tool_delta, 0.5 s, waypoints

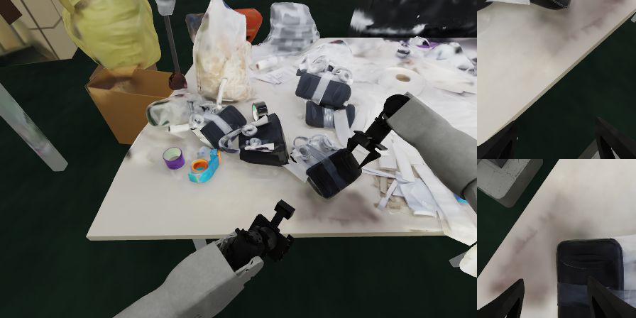R 392 613 526, -41 87 -28, -56 0 83, 55. L 110 646 286, 47 72 51, 74 -1 -67, 67. Base. Head 0 49. Camera 855, 0 75 66, 100 0 0

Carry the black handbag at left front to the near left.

R500500500500500500502 L500500500500500500501 B511492511
